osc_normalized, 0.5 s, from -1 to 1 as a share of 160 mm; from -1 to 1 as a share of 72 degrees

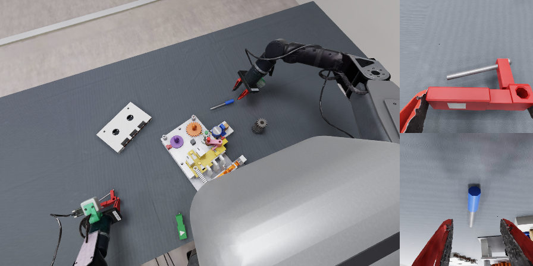R 538 -262 61, 1 45 -89, -100 2 0, 40. L 324 368 43, 72 -3 -69, -3 -100 2, 80. Camera 169 76 773, 34 -15 -93, -40 -91 0

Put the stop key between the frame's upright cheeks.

[0.000, 0.000, 0.000, 0.000, 0.000, 0.000, 0.18, 0.004, 0.002, -0.143, 0.001, -0.007, 0.002, 0.20]
